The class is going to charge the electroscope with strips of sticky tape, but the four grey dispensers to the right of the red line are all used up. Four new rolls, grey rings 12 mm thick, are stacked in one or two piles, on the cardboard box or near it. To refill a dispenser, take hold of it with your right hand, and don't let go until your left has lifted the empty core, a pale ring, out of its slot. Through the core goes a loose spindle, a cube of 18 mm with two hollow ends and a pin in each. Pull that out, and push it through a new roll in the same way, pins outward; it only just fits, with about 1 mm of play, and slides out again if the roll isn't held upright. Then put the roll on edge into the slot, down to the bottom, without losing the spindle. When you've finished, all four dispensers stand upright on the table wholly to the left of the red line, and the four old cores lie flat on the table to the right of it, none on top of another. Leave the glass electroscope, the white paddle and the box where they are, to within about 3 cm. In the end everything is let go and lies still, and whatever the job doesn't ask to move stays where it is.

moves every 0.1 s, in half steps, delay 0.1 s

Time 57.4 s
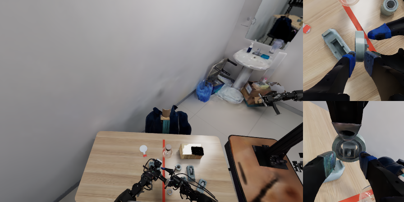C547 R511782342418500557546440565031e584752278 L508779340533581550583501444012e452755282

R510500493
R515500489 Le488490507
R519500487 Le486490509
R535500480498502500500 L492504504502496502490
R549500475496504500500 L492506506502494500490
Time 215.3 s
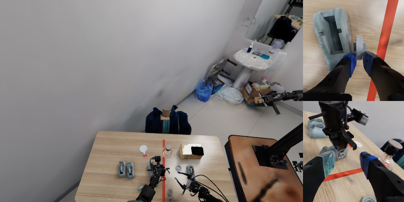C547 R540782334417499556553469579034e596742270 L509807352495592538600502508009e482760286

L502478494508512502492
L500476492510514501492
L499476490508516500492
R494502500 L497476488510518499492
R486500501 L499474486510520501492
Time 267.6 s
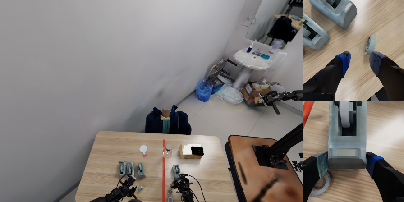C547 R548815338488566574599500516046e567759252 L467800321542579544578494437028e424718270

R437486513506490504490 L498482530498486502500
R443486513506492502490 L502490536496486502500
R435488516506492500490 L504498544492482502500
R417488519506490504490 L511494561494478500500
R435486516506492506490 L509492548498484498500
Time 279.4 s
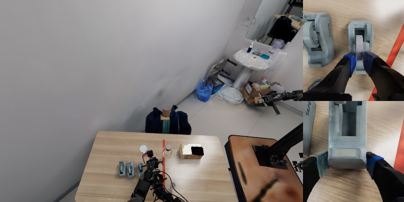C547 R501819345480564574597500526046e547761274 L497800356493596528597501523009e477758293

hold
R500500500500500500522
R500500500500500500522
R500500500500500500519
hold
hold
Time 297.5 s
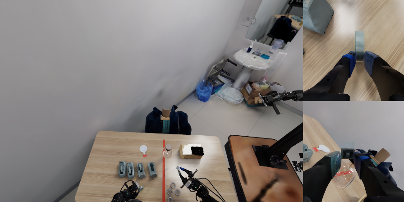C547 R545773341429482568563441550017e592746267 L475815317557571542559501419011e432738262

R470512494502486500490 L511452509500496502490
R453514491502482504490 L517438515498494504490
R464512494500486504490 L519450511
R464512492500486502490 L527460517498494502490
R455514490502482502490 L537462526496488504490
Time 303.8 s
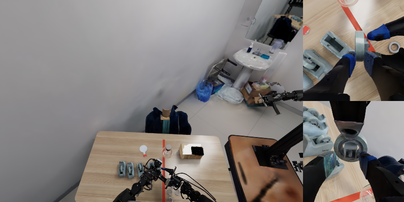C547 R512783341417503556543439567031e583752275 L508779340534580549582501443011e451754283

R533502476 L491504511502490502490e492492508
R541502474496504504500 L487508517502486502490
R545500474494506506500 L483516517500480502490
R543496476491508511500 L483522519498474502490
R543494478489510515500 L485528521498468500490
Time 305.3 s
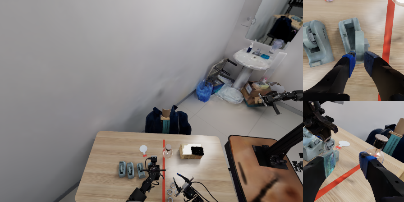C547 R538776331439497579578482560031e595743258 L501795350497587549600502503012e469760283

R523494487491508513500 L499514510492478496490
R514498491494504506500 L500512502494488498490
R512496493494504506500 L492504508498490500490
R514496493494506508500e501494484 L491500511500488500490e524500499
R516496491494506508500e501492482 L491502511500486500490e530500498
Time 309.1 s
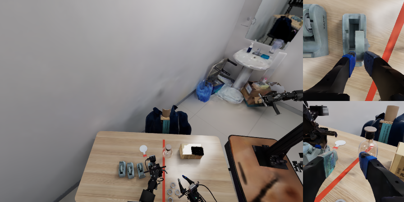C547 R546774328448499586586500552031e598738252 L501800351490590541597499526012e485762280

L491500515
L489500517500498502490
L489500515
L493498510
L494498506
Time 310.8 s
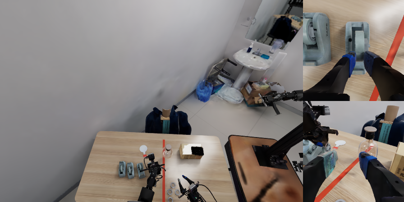C547 R546774328448499586586500552031e598738252 L499800354490591540597500525012e484761283

L492518498492500498490
L488514499494500502490
L494514498494500502490
L498516500492500502490
L502518500492500500490
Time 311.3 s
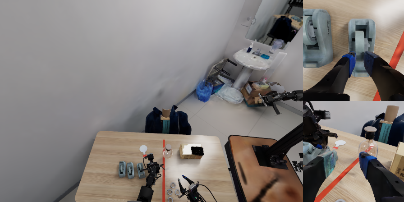C547 R546774328448499586586500552031e598738252 L497804354490593535597501525012e483761285

L502516502494500500490
L502512500
L504510500e494498508
L508512500496500500490e495496510
L508510502
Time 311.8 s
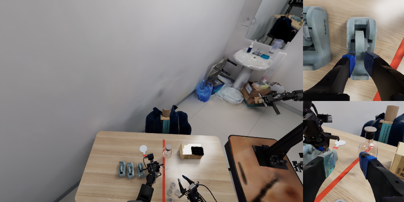C547 R546774328448499586586500552031e598738252 L498807354490595531597501526012e484760287

L504508504498502500490
L506508502496502498490
L506508498
L506508496
L504506496
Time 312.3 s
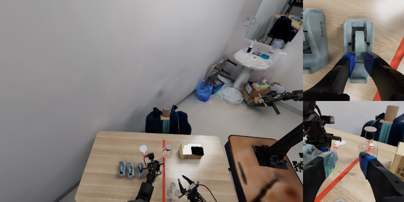C547 R546774328448499586586500552031e598738252 L499808355491595530597502525012e483759289

L502506494
L502506494
L502506494
L502506494
L502506494
L500506494
L500506494
L500506494
L500506494
L500506494
L500506494498500500520
L500506494498500500520
L500504496498500500515
L502492506
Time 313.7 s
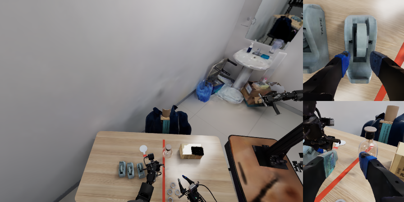C547 R546774328448499586586500552031e598738252 L498810354490595528597502525029e483759289

L500492508
L500494506
L500494506
L500480504504500502500
L498464502504502500500
L487446489510510501500
L473434475516516503500
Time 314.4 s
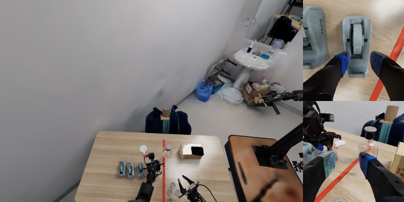C547 R546774328448499586586500552031e598738252 L499804354492595531597500523030e482760288

L456442456522524503500
L445452443526528503500
L438462435524528505500
L436464435522528505500
L451474449516520505500
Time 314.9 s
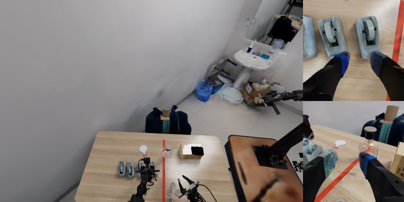C547 R546774328448499586586500552031e598738252 L489789345501586551600498501030e468762273

L462484460510512505500
L485496477502508502500
L491502488
L498504496
L498502496
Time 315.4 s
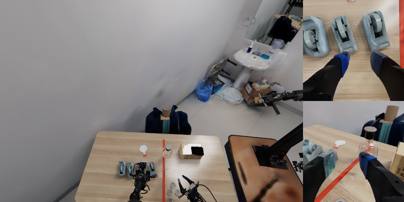C547 R546774328448499586586500552031e598738252 L484786339504582557600500493030e460760263

L498502498
L498502498
hold
hold
hold
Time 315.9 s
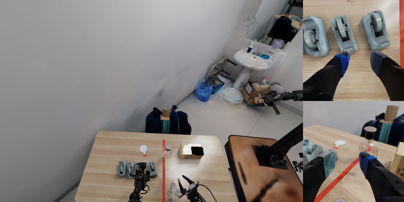C547 R546774328448499586586500552031e598738252 L483786339504582557600500493030e460759263

hold
hold
hold
hold
hold
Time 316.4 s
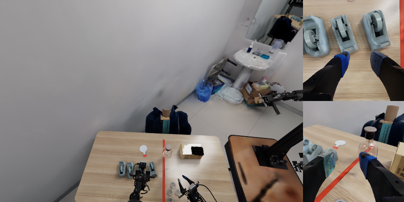C547 R546774328448499586586500552031e598738252 L483786339504582557600500493030e460759263

hold
hold
hold
hold
hold
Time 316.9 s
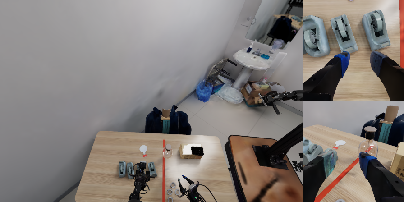C547 R546774328448499586586500552031e598738252 L483786339504582557600500493030e460759263

done
